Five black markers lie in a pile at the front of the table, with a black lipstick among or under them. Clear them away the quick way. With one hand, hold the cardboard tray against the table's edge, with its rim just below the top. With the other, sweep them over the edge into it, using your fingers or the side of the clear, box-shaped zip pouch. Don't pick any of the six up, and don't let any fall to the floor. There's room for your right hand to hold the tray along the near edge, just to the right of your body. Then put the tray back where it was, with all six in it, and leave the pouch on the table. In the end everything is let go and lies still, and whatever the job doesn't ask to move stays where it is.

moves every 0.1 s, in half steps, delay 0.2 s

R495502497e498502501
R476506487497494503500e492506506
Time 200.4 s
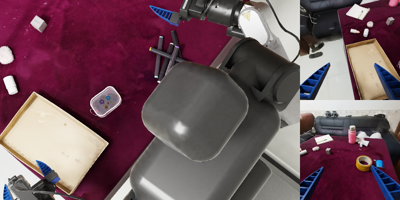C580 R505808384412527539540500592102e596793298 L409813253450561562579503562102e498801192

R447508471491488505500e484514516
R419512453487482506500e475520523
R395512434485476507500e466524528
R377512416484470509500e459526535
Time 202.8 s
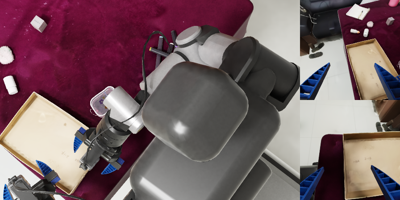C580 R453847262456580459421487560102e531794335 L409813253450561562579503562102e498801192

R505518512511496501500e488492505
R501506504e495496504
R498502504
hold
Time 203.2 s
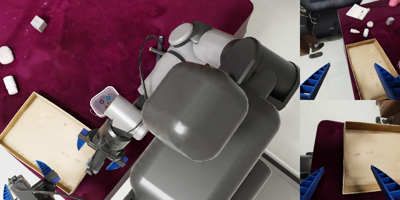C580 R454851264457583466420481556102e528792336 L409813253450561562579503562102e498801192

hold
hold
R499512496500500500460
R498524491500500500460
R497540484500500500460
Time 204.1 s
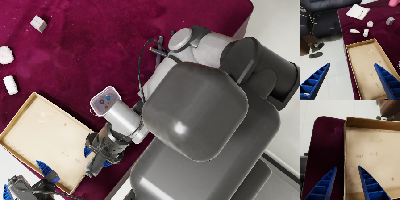C580 R453861262456583466420481557040e528793333 L409813253450561562579503562102e498801192

R500526500
R502514499500500500466
R500504497499500498466
R499498496500500500480
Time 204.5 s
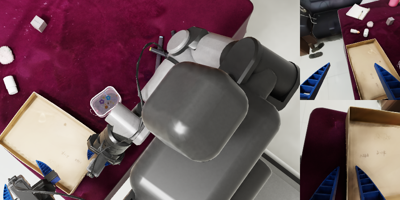C580 R453867262456583466420481556020e528793332 L409813253450561562579503562102e498801192

R499498498500500500496
R500498497500500500495
R500498497500500500495
R499480498
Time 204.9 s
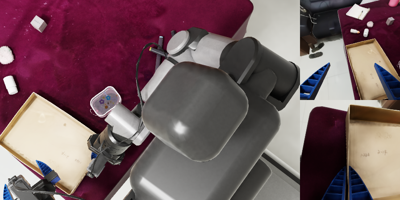C580 R453867262457583466420481556006e527793332 L409813253450561562579503562102e498801192

R499464498
R497454500
R498456501e481480521
R497474503e484484516
R497492503
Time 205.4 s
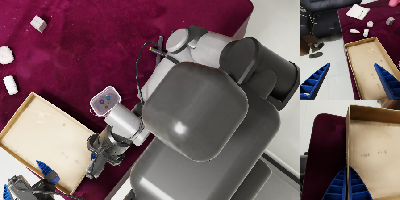C580 R453859261457583466420482557006e526792334 L409813253450561562579503562102e498801192

R500500503
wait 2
R506496510500492500495
R512492521500486500495
R520486543501478502495
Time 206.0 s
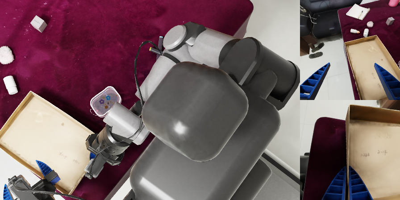C580 R454858262458583465418481554006e525789338 L409813253450561562579503562102e498801192

R528480555501468502495
R531478565501466502495
R531478565501468502495
R519488544501480502495
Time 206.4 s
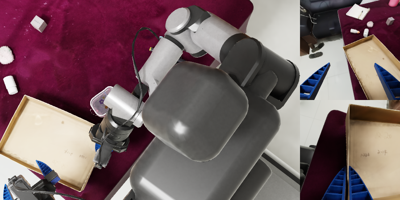C580 R460855271466583456408481535006e527783348 L409813253450561562579503562102e498801192

R523492543501482502495
R541490546500476500495
R539492556502478499495
R541494552500478500495
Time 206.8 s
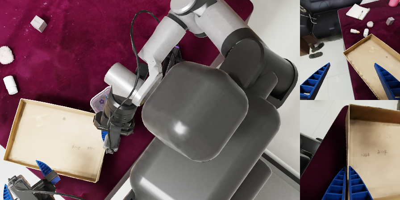C580 R467852280474583451404481519006e530775359 L409813253450561562579503562102e498801192

R545494554501478502495
R549496558502480499495
R530496535500488500495
R528496536500488500495
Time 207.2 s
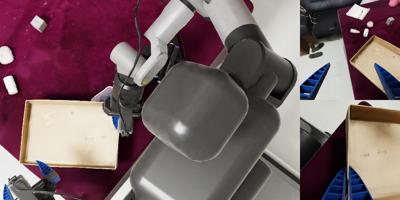C580 R477851290483583447402481502006e536768367 L409813253450561562579503562102e498801192

R543494542500478500495
R549496558502478499495
R529498538500488500495
R527498538500488500495
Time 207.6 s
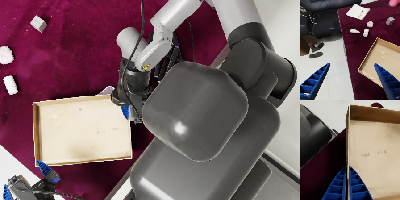C580 R485850298491583445403481488006e541764371 L409813253450561562579503562102e498801192

R542496543500480500495
R549496558502480499495
R531498537502488499495
R531498537502488499495
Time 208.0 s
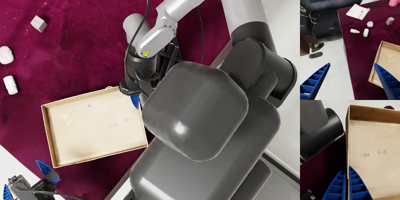C580 R493849307498583444405481474006e546760374 L409813253450561562579503562102e498801192

R543496545500480500495
R550496557500480500495
R530498535500490500495
R531500534502492499495
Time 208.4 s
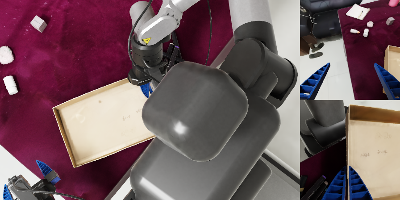C580 R501848315505583445410480462006e551757375 L409813253450561562579503562102e498801192

R545498541500486500495
R557498552500486497495
R535500533500492497495
R534500531500494500495
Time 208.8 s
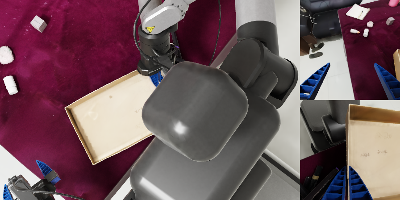C580 R510848323511583446414481453006e557754377 L409813253450561562579503562102e498801192

R547500537500490500495
R561500548502490499495
R536500527
R537500529500496497495
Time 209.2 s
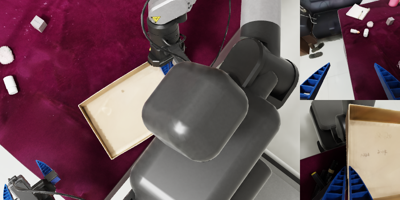C580 R518848331514583447418480447006e562751377 L409813253450561562579503562102e498801192

R548500538499490498495
R560500549502490499495
R536500530
R537500529499494498495
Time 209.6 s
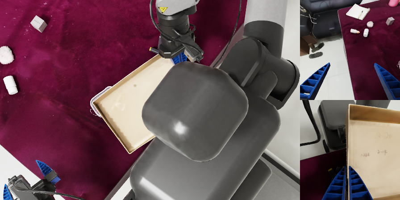C580 R527848338518583448421481442006e567748378 L409813253450561562579503562102e498801192

R548500538498490501495
R560500549502490499495
R537500529
R537500529500496497495
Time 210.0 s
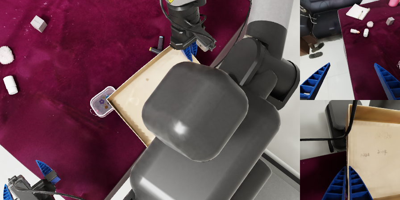C580 R536848345522583449426480436006e572745377 L409813253450561562579503562102e498801192

R549500537500490500495
R561500548502490499495
R537500529
R539500527500496497495
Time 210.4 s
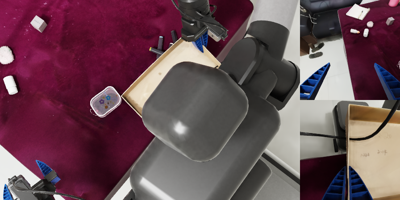C580 R545848352525584451430480431006e575743377 L409813253450561562579503562102e498801192

R552500534499490498495
R563500541500490497495
R568502519
R575504502500498500495
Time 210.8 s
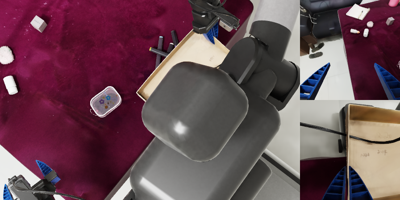C580 R555848359529583453435481427006e579740376 L409813253450561562579503562102e498801192

R573504494
R571504485
R573506478
R577506474
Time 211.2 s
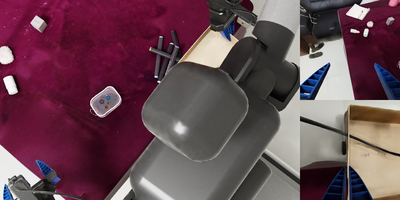C580 R568849359528584453436480426006e585736374 L409813253450561562579503562102e498801192

R548502483
R546512483
R554526481
R563524478
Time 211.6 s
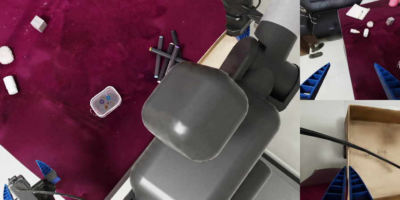C580 R578851355528584453436480426006e589733372 L409813253450561562579503562102e498801192

R540540485
R524560491
R518566487
R514566491
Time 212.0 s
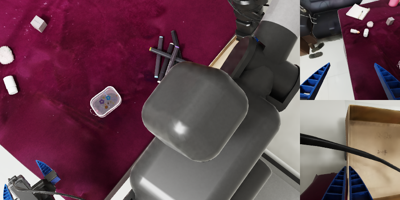C580 R587860352529584453436481426006e590738372 L409813253450561562579503562102e498801192

R506568495
R503564497
R505546496
R502538499
